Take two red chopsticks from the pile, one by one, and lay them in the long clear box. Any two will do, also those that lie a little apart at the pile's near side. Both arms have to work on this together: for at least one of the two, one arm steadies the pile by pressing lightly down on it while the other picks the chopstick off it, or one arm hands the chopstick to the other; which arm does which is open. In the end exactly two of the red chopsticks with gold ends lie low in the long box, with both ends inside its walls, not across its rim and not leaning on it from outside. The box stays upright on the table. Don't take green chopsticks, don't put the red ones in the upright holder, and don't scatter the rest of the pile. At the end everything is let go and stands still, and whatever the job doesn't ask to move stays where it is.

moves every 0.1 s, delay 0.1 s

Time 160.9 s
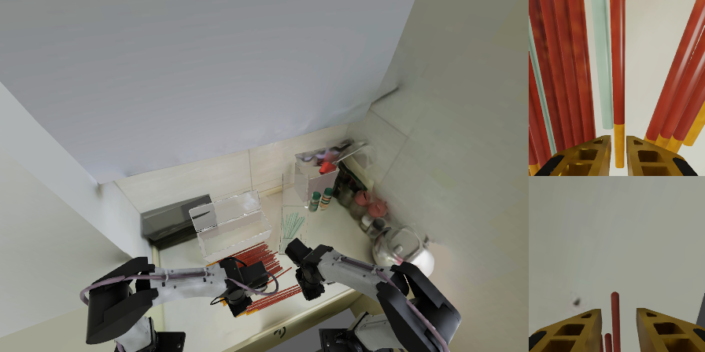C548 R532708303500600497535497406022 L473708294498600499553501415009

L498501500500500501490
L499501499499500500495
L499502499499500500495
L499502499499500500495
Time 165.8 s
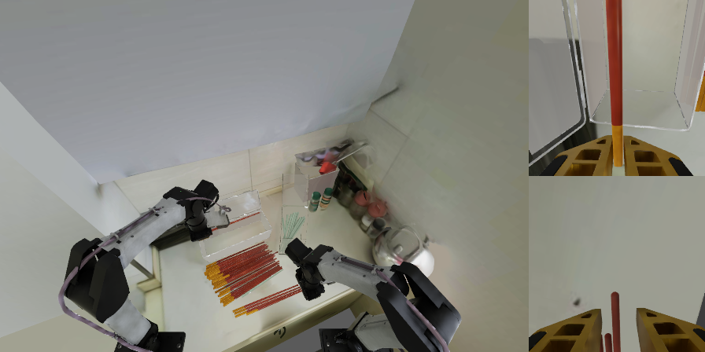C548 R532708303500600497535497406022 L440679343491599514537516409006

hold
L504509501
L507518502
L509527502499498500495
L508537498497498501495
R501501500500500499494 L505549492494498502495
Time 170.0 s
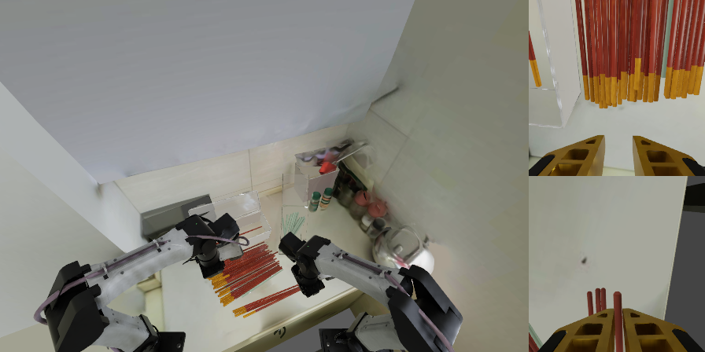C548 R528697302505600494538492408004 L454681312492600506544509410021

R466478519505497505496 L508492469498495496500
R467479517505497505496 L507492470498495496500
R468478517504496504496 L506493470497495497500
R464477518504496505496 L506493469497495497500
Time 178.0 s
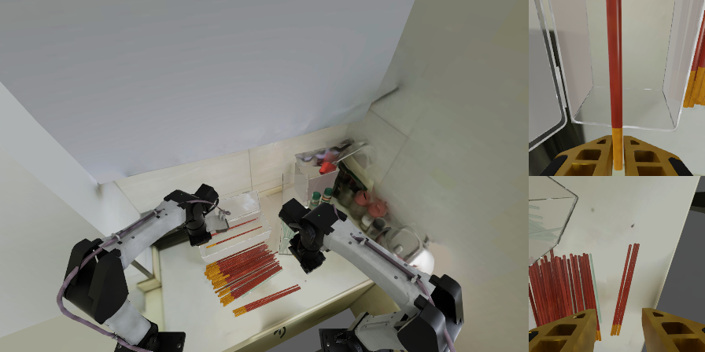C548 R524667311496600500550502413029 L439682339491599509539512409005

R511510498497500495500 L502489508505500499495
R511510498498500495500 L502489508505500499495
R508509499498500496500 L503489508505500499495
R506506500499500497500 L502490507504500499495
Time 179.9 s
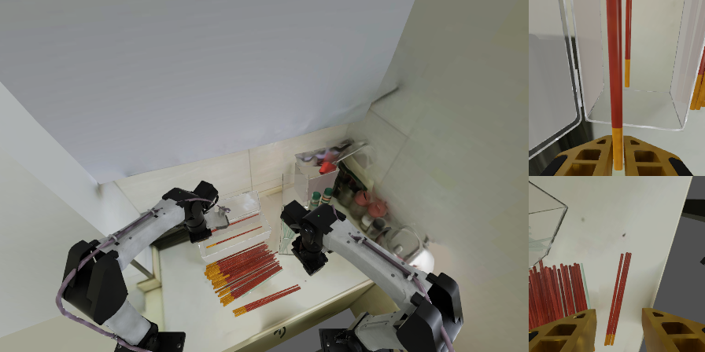C548 R527670311501600498550498413029 L440679342492599514539516409006

L511527501
L511537496495500502495
L506549491493500503495
L501556488492499504495
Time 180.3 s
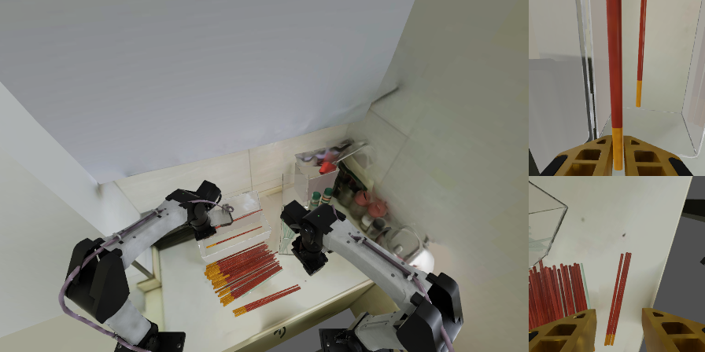C548 R527670311501600498550498413029 L443682347495598520538521410006

L497555485492498504495
L497553485492498504495
L497547485492498504495
L497542485492499504495
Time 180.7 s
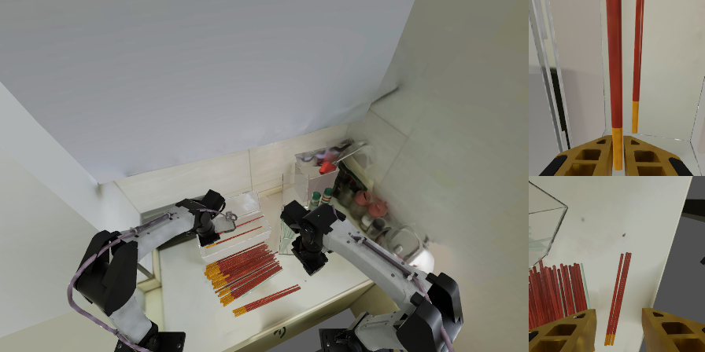C548 R527670311501600498550498413029 L444694347495598520538521410006

L496536484492499504495
L494536481491499504495
L493533480491499505495
L493531479490499505495
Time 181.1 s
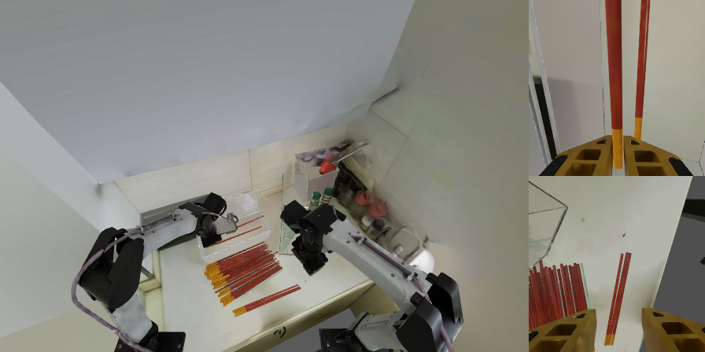C548 R527670311501600498550498413029 L445698348496597522539522411006

L493529479490499505495
L493528479490499505495
L493526479490499505514
L493525480490499506507
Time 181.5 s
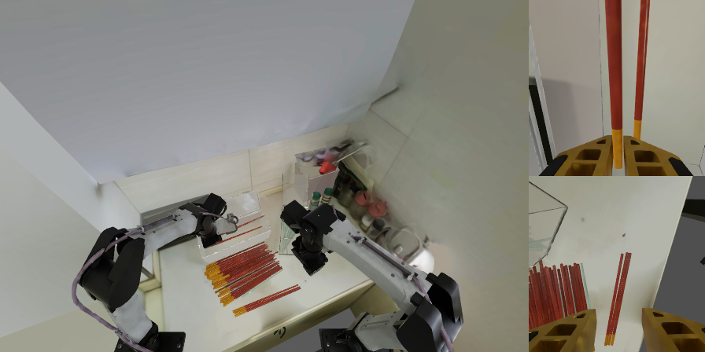C548 R527670311501600498550498413029 L445699348496598521539521410007

L494509484493500505500
L498489491497499502500
L500468495
L503449502
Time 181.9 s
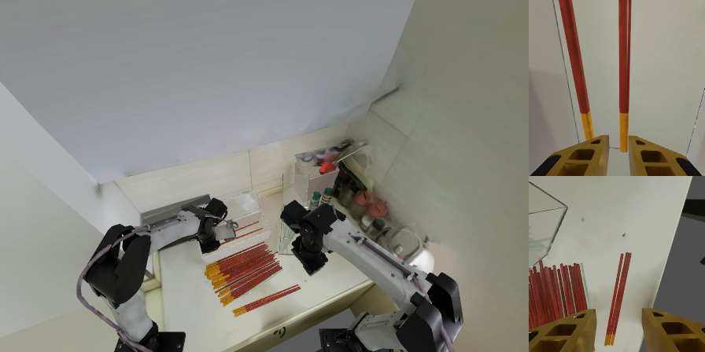C548 R527670311501600498550498413029 L442703342490599511538514409012

L508434510506499497500
L508432511507499496500
L507446508505499497500
L505459506504499498500
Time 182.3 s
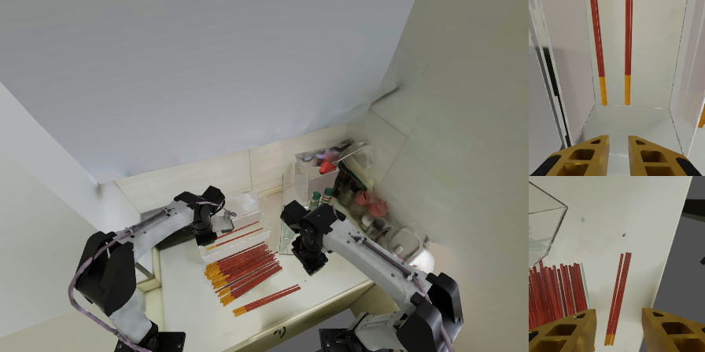C548 R527670311501600498550498413029 L442685342490599511538514409012

L504475504503499498500
L504484503503499498500
L503489502503499498500
L503490501503499498500
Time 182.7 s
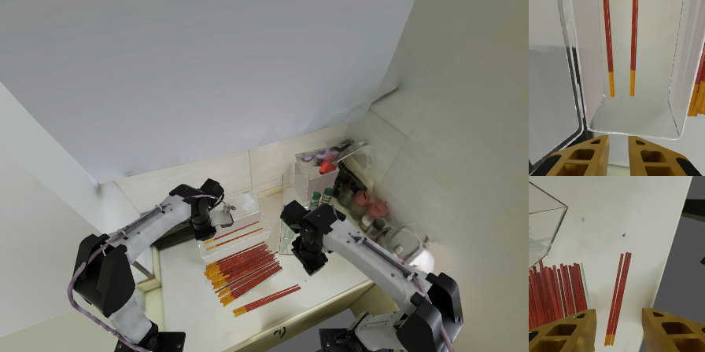C548 R527670311501600498550498413029 L443679343491599512538514409012

L503490501503499498500
L502490501
L503491501
L502494501
L502497500
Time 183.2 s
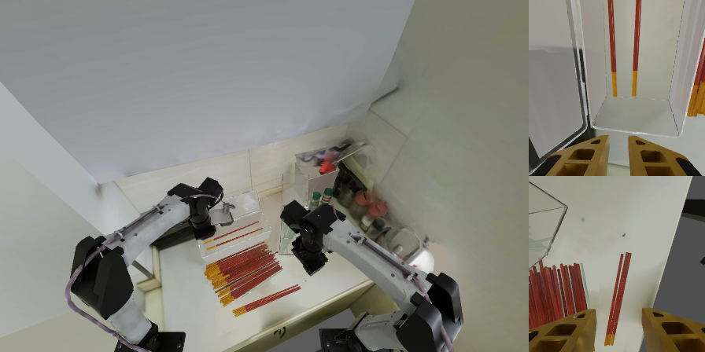C548 R527670311501600498550498413029 L443677344492599514539516409012

hold
hold
hold
hold
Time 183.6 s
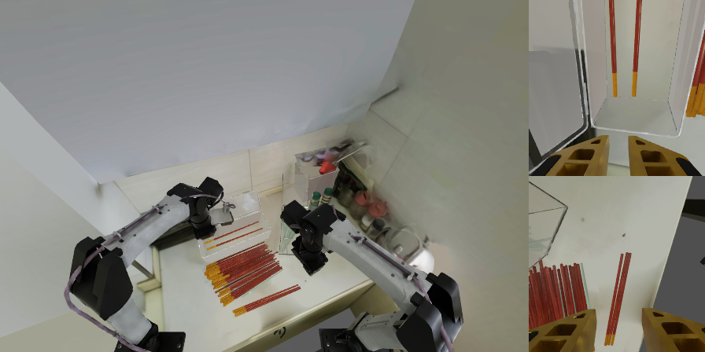C548 R527670311501600498550498413029 L443677344492599514539516410012

hold
hold
hold
hold
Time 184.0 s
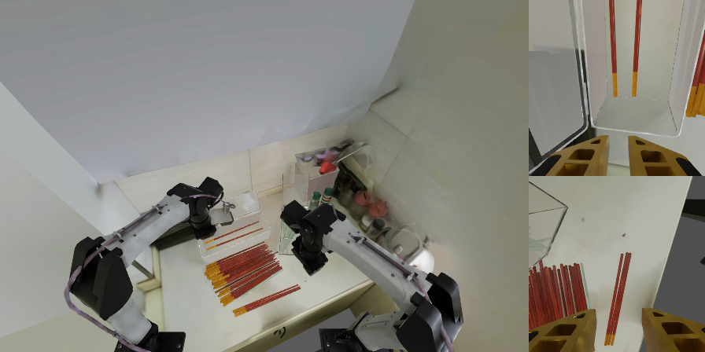C548 R527670311501600498550498413029 L443677344492599514539516410012

hold
hold
hold
hold
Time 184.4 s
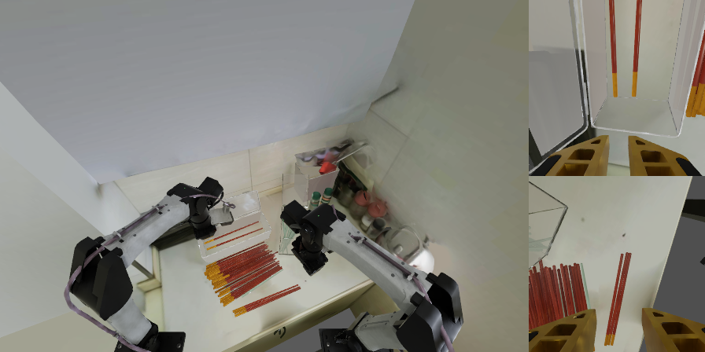C548 R527670311501600498550498413029 L443677344492599514539516410012

hold
hold
hold
hold
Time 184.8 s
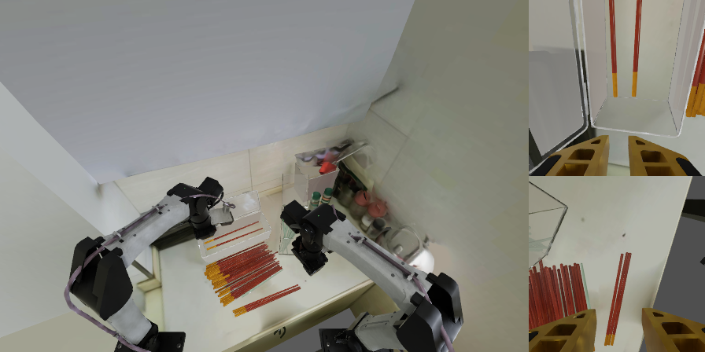C548 R527670311501600498550498413029 L443677344492599514539516410012

done
